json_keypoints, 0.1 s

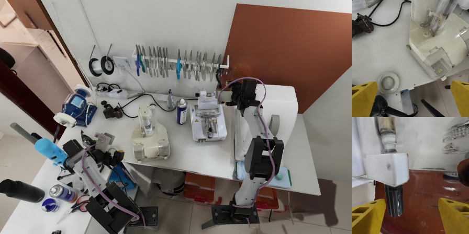R 559 -239 235, 82 23 -53, 54 1 84, 65. L 274 333 170, 66 -36 -67, -45 -89 4, 94. Camera -91 49 1000, 54 -2 -84, -2 -100 0
{"right": {"points": [460.5, -266.8, 298.6, 535.6, -239.8, 199.4, 581.7, -238.8, 271.3]}, "left": {"points": [195.0, 375.5, 250.3, 248.3, 282.0, 172.7, 299.0, 383.6, 168.2]}}

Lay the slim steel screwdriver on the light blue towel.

{"right": {"points": [427.4, -268.7, 301.5, 490.4, -244.7, 193.4, 544.8, -242.4, 259.5]}, "left": {"points": [194.9, 375.4, 250.4, 248.1, 281.4, 172.9, 299.1, 383.7, 168.3]}}
